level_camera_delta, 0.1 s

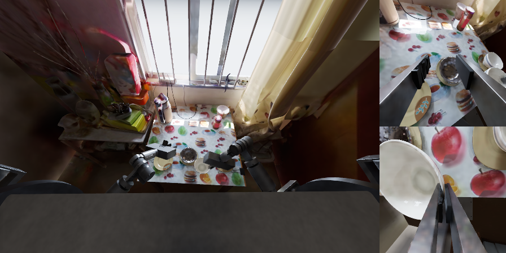R 139 853 288, -27 96 3, 94 27 -19, 4. L -112 777 406, 47 66 59, 88 -28 -39, 40. Base. Camera 976, 0 81 59, 100 0 0

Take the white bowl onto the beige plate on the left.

R446497527499519500496 L500500500500500500501 B500500500
